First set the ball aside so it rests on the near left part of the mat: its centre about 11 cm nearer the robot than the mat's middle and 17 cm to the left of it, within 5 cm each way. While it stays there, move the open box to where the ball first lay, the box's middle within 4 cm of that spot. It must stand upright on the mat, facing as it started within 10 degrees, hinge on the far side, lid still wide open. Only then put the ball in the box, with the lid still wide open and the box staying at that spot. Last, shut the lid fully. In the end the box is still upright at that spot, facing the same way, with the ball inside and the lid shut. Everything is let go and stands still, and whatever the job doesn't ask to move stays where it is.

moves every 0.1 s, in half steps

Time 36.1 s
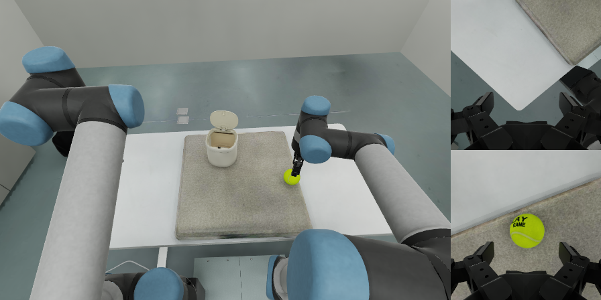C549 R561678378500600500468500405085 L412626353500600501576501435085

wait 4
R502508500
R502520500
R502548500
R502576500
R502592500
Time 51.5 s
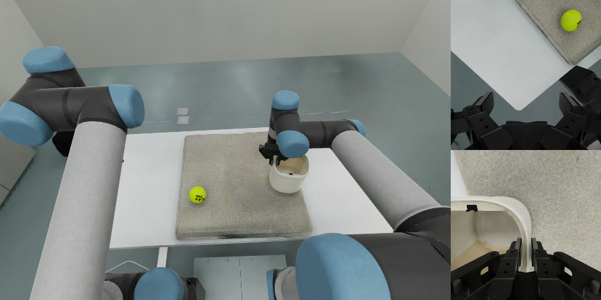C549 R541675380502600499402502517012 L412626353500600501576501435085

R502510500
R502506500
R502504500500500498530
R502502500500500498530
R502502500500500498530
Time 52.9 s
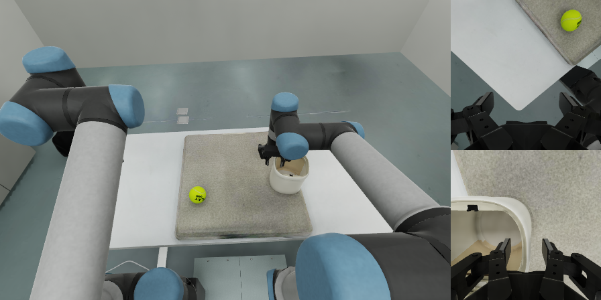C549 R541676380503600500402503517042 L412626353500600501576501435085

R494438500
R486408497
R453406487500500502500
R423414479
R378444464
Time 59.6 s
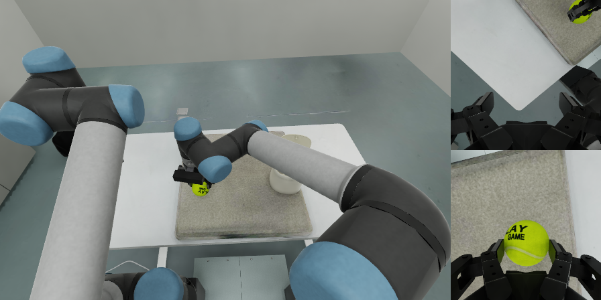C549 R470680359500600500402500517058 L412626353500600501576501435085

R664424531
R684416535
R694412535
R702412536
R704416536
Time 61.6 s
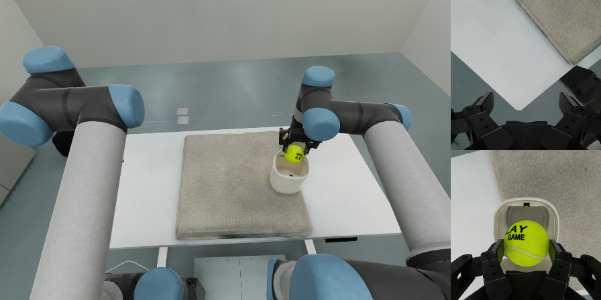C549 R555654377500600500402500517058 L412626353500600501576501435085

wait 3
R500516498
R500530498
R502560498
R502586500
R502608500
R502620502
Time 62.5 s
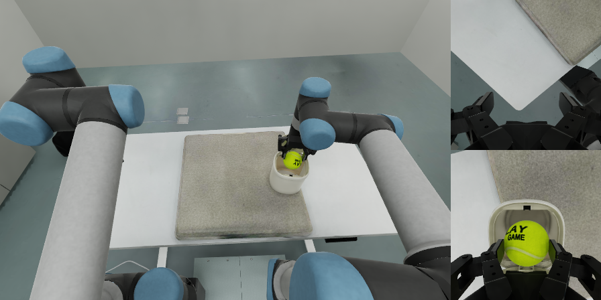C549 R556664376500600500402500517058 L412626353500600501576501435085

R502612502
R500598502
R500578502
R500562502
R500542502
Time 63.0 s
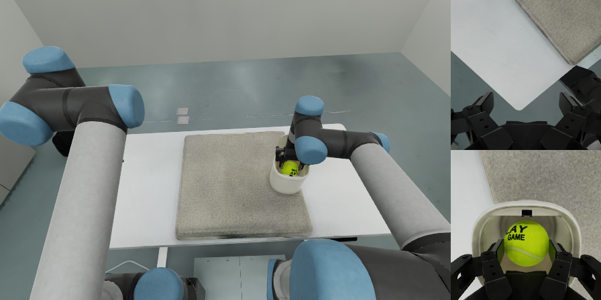C549 R556678376500600500402500517058 L412626353500600501576501435085

R500528502
R500516502
R502508502
R502506502
R502504502
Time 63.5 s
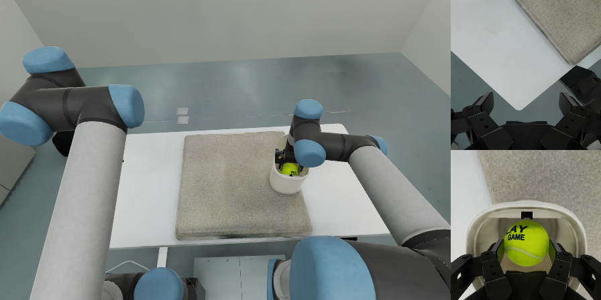C549 R556680376500600500402500517058 L412626353500600501576501435085

R500502502500500500514
R500500502500500500506
R500500502500500500506
R500498502500500500506
hold
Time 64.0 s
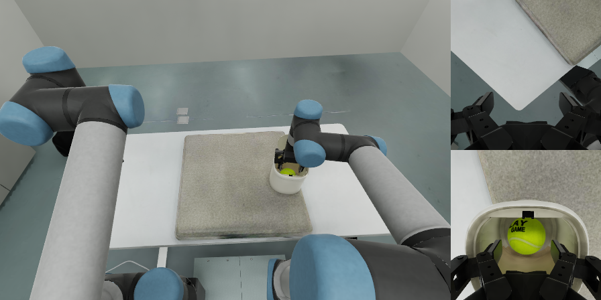C549 R556680376500600500402500517064 L412626353500600501576501435085

hold
hold
hold
hold
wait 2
R500488498500500500460
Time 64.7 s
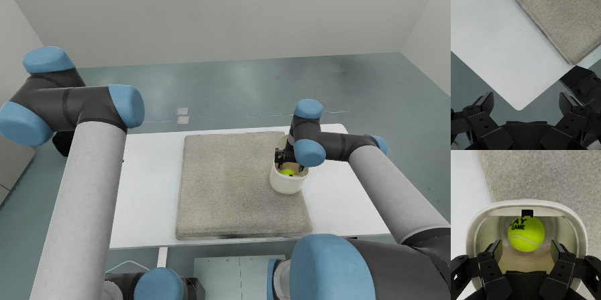C549 R556680376500600500402500517064 L412626353500600501576501435085

R500474498500500500460
R500434498500500500460
R500396500
R502352504502500500460
R503320508502500500465
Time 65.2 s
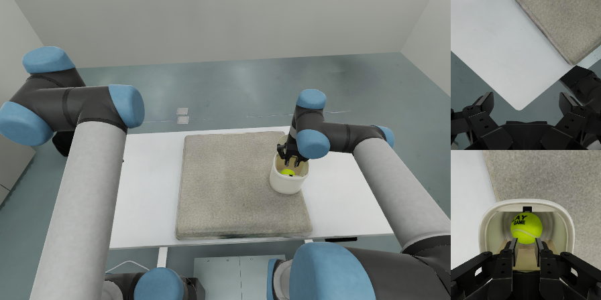C549 R556669377500600499402500517024 L412626353500600501576501435085

R505310520502500500476
R508310531502500500476
R512346559500500500488
R518380585
R522428616
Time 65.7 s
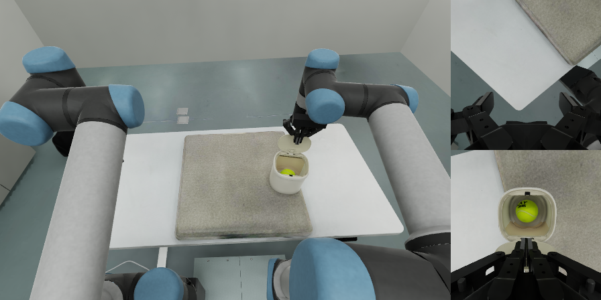C549 R557644383500600500402500517001 L412626353500600501576501435085

R527464636
R524510620
R519546598
R511562549
R504568506
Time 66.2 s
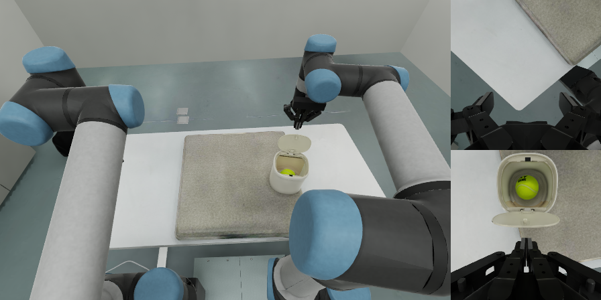C549 R560645399500600500402500517001 L412626353500600501576501435085

R494556464
R491542433
R486534411
R483532399
R483542399
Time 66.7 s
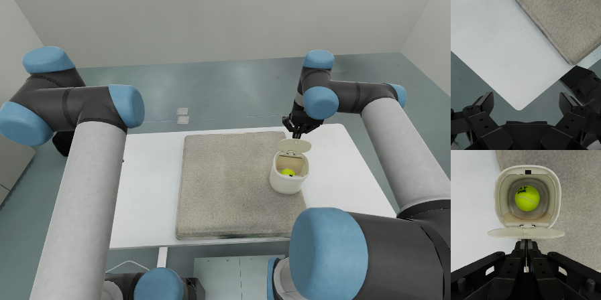C549 R558652390500600499402500517001 L412626353500600501576501435085

R483552403
R486560417
R487566429
R490566445
R491564459
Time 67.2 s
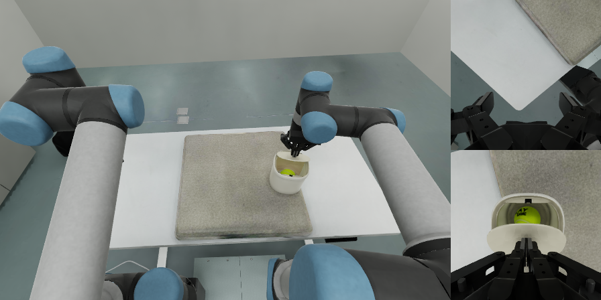C549 R556660378500600499402500518001 L412626353500600501576501435085

R494556470
R495548480
R497534486
R499522492
R498512494
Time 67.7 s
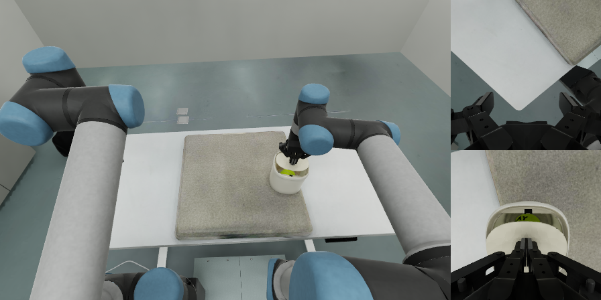C549 R556666375500600499402500518001 L412626353500600501576501435085

R498506496
R498504496
R498502498
hold
hold
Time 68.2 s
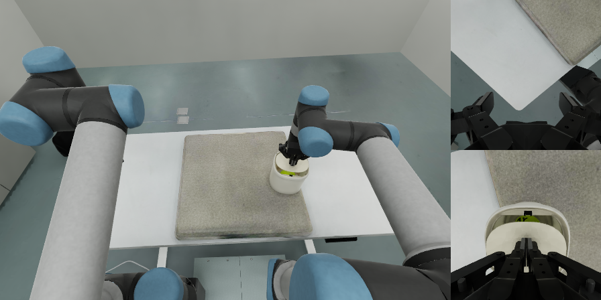C549 R556667374500600500402500517001 L412626353500600501576501435085

hold
R500486500500500500540
R502474500500500500540
R502436500500500500540
R502402502500500500540
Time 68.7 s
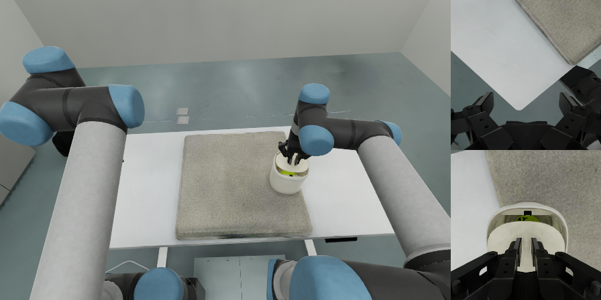C549 R555666374500600500402500517015 L412626353500600501576501435085

R502374502500500500540
R502358502500500500540
R502374500500500500540
R500394500500500500540
R500428500500500500533
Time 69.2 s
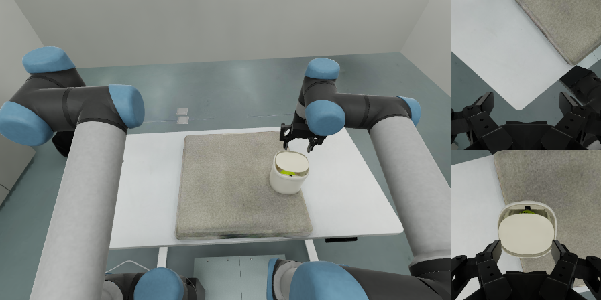C549 R555647375500600500402500517073 L412626353500600501576501435085

R500454500500500500518
R502474500500500500506
R502486500
R502492500
R502494500
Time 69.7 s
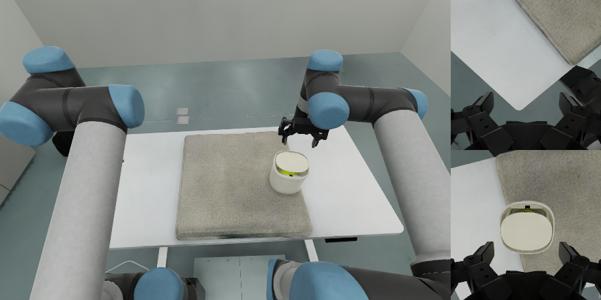C549 R555643374500600500402500517085 L412626353500600501576501435085

R502496500
hold
hold
hold
hold
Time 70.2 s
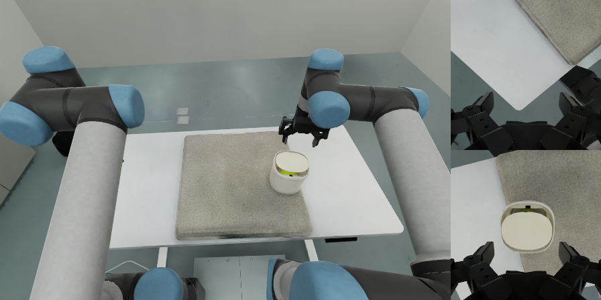C549 R556642374500600500402500517085 L412626353500600501576501435085

hold
hold
hold
hold
hold
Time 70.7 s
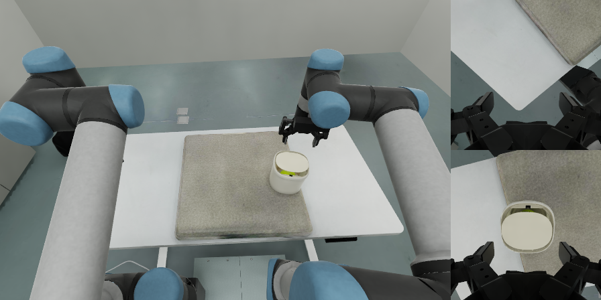C549 R556642374500600500402500517085 L412626353500600501576501435085

hold
hold
hold
hold
hold
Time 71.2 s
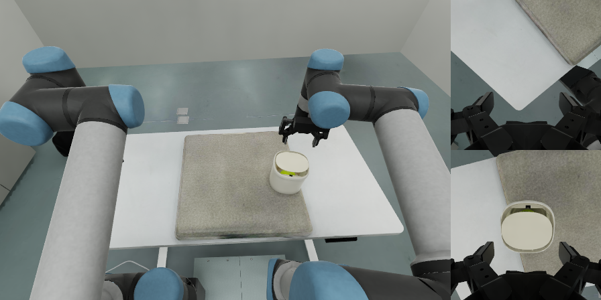C549 R556642375500600500402500517085 L412626353500600501576501435085

done
